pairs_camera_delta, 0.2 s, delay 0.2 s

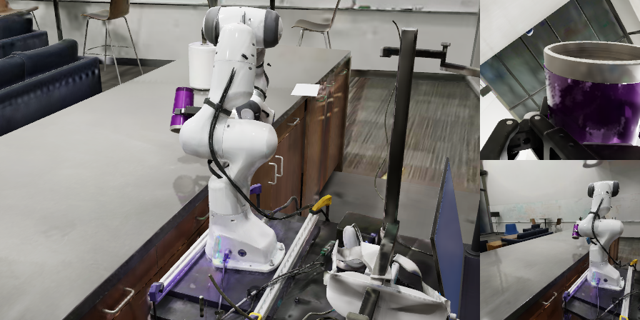R -222 -162 1964, -98 -7 18, -16 -24 -96, 78. Camera 865, 0 -92 -39

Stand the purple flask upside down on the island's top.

position x=+62 y=-8 z=+31 rotation rx=+23.2 ry=+7.3 rz=+0.7 grip=-40
